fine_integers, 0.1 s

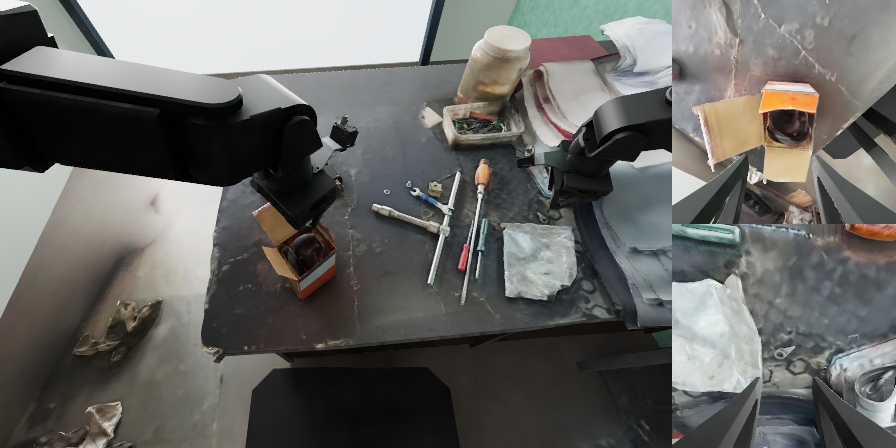R 548 -383 78, 1 -7 -100, 97 -26 3, 40. L 446 85 187, 1 -1 -100, -73 -68 0, 50. Base. Camera 217 27 547, 50 1 -86, 0 -100 -2
54809,-38339,7820,24417,18734,-538,4012,44564,8536,18691,28761,-12508,245,4980,0,0,0

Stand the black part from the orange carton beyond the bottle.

54566,-40293,6057,24517,18507,-762,4005,42717,8577,15941,28327,-13103,170,5097,-5,1,1
